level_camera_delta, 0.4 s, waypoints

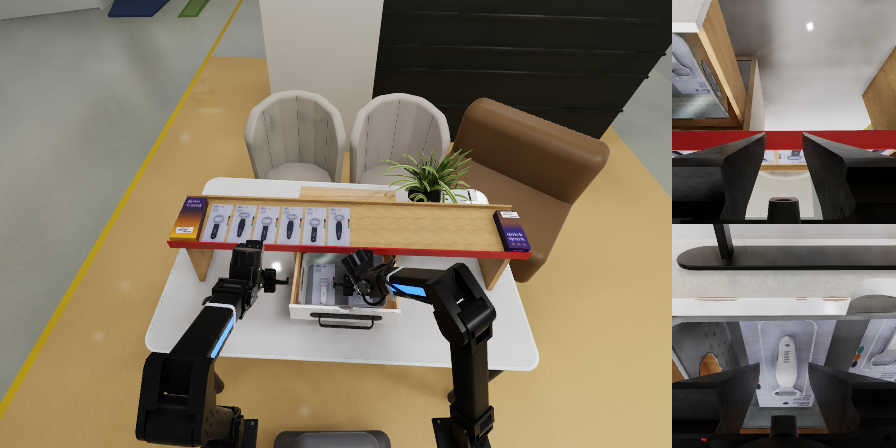R 106 929 516, 2 89 46, -100 0 4, 44. L -182 816 481, 1 77 64, -100 -1 2, 31. Camera 1095, 2 77 63, 100 -3 0

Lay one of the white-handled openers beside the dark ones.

R500500500500500500456 L500500500500500500501
